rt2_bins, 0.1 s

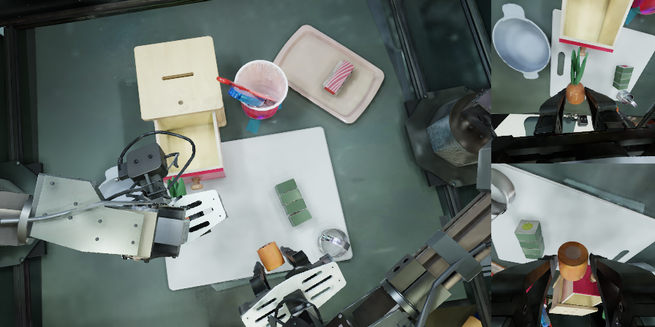R -170 -41 112, 42 11 -90, -32 95 -3, 36. L -91 87 126, 8 -6 -100, 21 -98 7, 35. Camera -124 -1 705, 20 -4 -98, -17 -99 0

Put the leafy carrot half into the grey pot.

0 136 131 132 128 128 128 255 130 139 129 129 123 125 255
